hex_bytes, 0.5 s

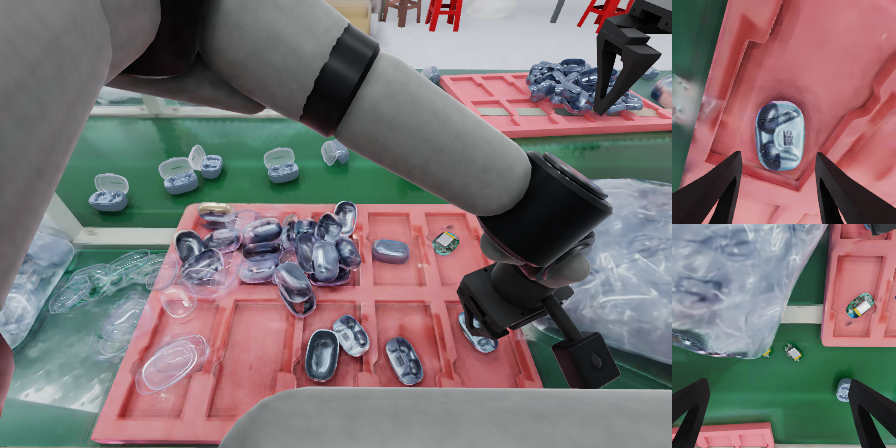R 335 165 342, 1 100 0, -100 1 1, 89. L 198 394 208, -1 100 6, -92 2 -39, 46. Base. Camera 455, 0 72 70, 100 0 0

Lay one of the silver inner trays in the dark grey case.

80080080080080080002A7E780E8D37FB8047FC7AC800800800
